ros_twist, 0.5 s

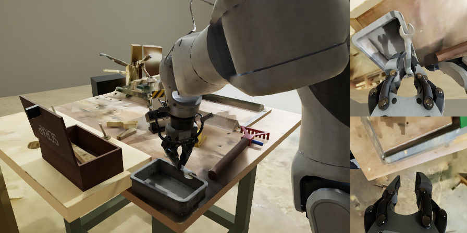R 439 -394 199, 12 40 -91, 96 -28 0, 33. L 239 358 69, 12 -5 -99, -31 -95 1, 10. Camera -155 789 427, 64 -67 -37, -73 -69 0

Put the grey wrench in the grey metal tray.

right_twist: {linear: {x: 0.000, y: 0.000, z: 0.000}, angular: {x: 0.00, y: 0.00, z: 0.00}}
right_gripper: {position: 0.034}
left_twist: {linear: {x: -0.010, y: 0.071, z: -0.031}, angular: {x: 0.01, y: -0.01, z: 0.22}}
left_gripper: {position: 0.000}
